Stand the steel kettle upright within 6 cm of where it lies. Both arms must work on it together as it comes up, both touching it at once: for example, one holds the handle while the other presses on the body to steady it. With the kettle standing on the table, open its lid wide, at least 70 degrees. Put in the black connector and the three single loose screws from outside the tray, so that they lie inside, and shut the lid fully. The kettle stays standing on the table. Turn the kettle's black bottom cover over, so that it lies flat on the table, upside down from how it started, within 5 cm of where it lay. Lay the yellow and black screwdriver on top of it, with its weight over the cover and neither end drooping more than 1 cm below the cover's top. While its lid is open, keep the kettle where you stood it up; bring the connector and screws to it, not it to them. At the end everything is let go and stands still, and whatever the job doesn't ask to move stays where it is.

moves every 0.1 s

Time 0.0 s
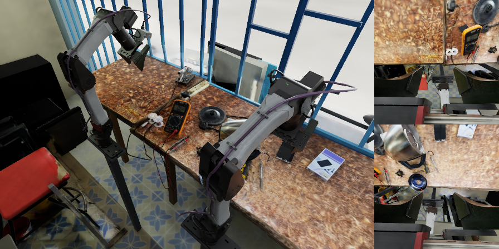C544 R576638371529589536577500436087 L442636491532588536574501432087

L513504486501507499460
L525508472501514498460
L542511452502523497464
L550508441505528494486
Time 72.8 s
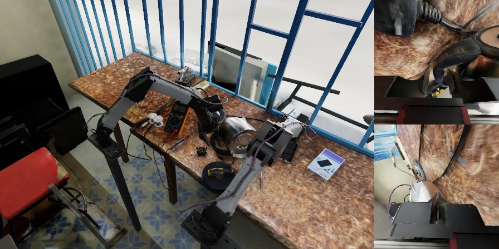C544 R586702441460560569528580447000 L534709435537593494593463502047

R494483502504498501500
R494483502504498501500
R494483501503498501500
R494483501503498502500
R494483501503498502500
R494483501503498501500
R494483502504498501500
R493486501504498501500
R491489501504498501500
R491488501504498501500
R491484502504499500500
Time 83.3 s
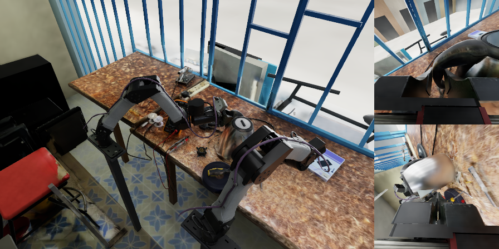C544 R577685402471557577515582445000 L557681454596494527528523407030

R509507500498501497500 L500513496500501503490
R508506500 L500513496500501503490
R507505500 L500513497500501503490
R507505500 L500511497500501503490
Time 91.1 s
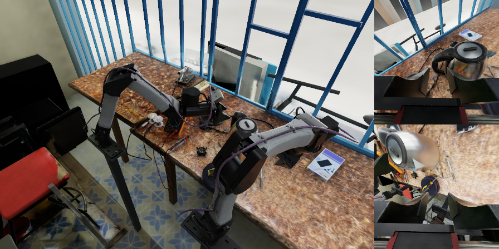C544 R579666380495584554572540444055 L548664443597509523522515404049

R481493467482485473500 L511444469481496515500
R481495466482485474500 L524468463482496518500
R483495466482485473500 L531484460483496520500
R488497473486490480500 L532504465485496519500
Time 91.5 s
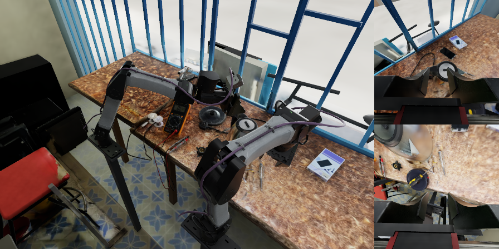C544 R575663374511590542588511454055 L561648429595523520519504402049

R493500479490495488500 L528513471487495518500
R497503485493499495500 L515523486490495512500
R496505488495500498500 L506525497493494505500
R494505490496500499500 L494514505497495503500
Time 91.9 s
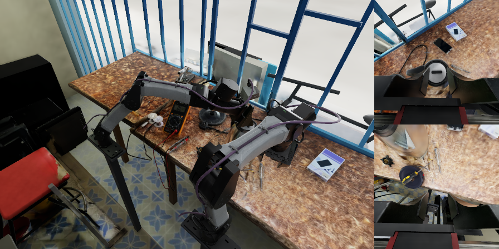C544 R575662371517591539590502456055 L568660423590541518519501402049

R493505491 L493497507499496500500
R493504491 L496484507499496497500
R493504492 L497480506499496495500
R492504492 L498480506499496495500
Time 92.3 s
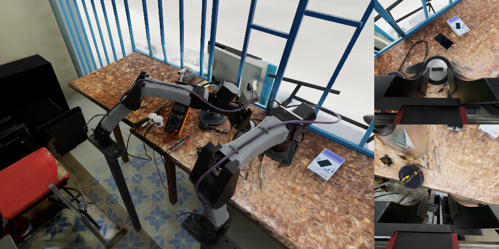C544 R575662371517591538590502456055 L566664423588544519519502402049

R492504492 L498478506499496494500
R492504492 L499477506498496494500
R492504492 L499477506498496494500
R492504492 L499476506498496494500
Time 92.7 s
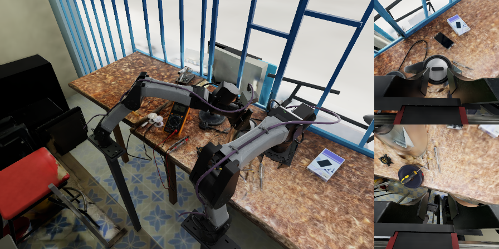C544 R575663371517591537590502456055 L566664423588544519519503402049

R493502493 L499476506499496494500
R495499495 L499476506499496494500
R497498498 L499476506498496494500
R498500499 L499476506498496494500
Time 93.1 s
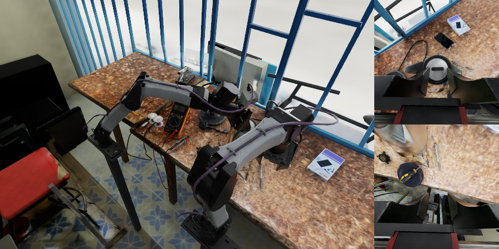C544 R573663369517592536590501456055 L566664423588544519519503402049

L499476506499496494500
L499476506499496494500
L499476506499496494500
L499476506498496494500
L499476506498496494500
L499476506499496494500
L499477506499496494500
L499476506499496494500
L499476506498496494500
L499476506498496494500
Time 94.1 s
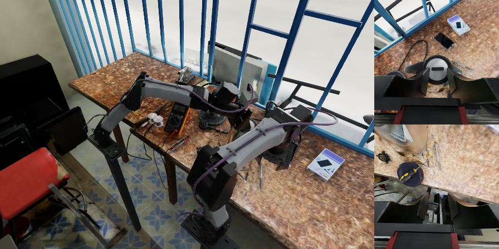C544 R573663369517592536590501456055 L566664423588544519520503402049

L499477506498496494500
L499476505499497494500
L499477505498497494500
L499477504498497494500
L499476504498497494500
L499477504498497494500
L499477504498497494500
L499476505498497494500
L499476505498497494500
L499477505498497494500
L499477504498497494500
L499476504498497494500
L499476504498497494500
L499476504498497494500
L499473504498497492500
L499470504497496490500
L499468503496496488500
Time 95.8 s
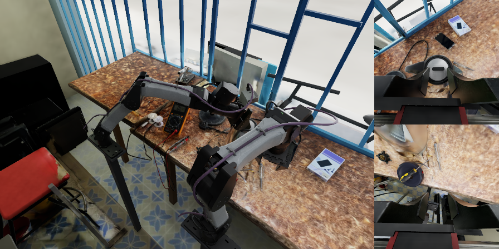C544 R573663369517592536590501456055 L566664423588543520521502402049

L499465503495496487500
L499461502495496486500
L500458501495496485500
L500455500495496484500
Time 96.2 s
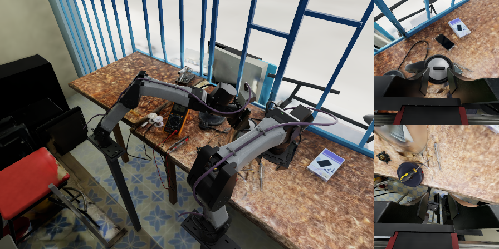C544 R573663369517592536590501456055 L566664424589541521523500403049

L501454500495497484500
L502457499496497485500
L502460498496498486500
L502464498496498487500
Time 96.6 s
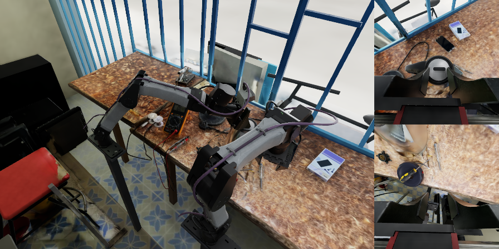C544 R573663369517592536590501456055 L566664424590538522525498403049

L501467498496499488500
L501466498497499488500
L500466497497499489500
L500466497497499490500
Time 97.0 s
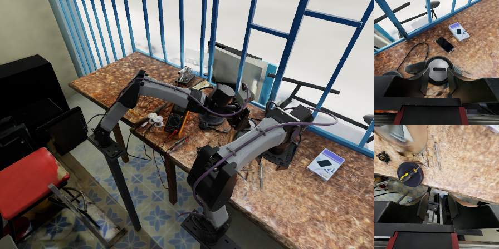C544 R573663369517592536590501456055 L566664424590536522525498403049

L500466498497499490500
L500466497497499490500
L500466497497499490500
L500466498497499490500
L500466498497499490500
L500466497497499490500
L500466497497499490500
L500466497497499490500
L500466498497499491500
L500466498497499491500
L500468498497499491500
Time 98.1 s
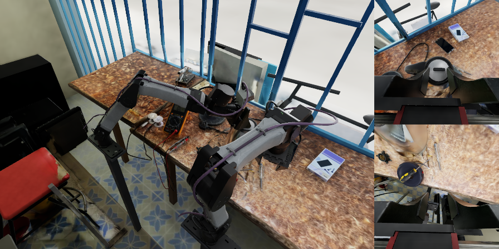C544 R573663369517592536590501456055 L566663424591536522525497403049

L500469498497499491500
L500470498498499492500
L500471498498499492500
L500472498498500492500
L500472498498500492500
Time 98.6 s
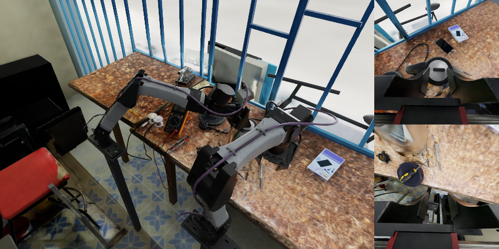C544 R573663369517592536590501456055 L566662424591535522525496403049

L500472498498500492500
L500472498498500492500
L500473498498500493500
L500473498498500493500
L500473498498500493500
L500473498498500493500
L500476499499500495500
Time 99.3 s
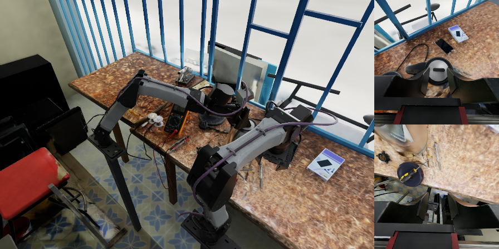C544 R573663369517592536590501456055 L566662424591535522525496403049

L500479499500500497500
L500483500501500499500
L500487501502501501500
L500490501503501503500
